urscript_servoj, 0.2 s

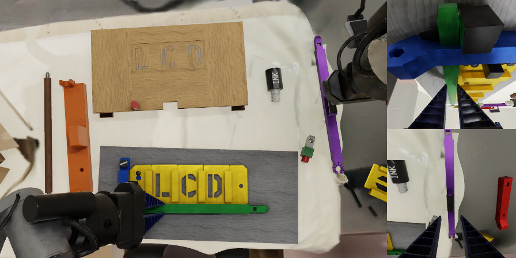R joints -67 -56 60 -72 -77 84 -65, 426 -307 95, 0 -7 -100, 12 -99 7, 35. L joints -13 48 -44 -118 58 57 -46, 207 52 15, 0 -54 -84, 100 0 0, 19. Camera 304 1 749, 10 -3 -100, 0 -100 3
servoj([-1.1677, -0.9722, 1.0538, -1.2653, -1.3418, 1.4655, -1.1367]) # right
rq_move(168) # right
servoj([-0.2244, 0.8375, -0.7612, -2.0592, 1.0198, 0.9890, -0.8019]) # left
rq_move(208) # left

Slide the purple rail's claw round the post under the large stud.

servoj([-1.1618, -0.9557, 1.0632, -1.2509, -1.3266, 1.4505, -1.1408]) # right
rq_move(167) # right
rq_move(255) # left
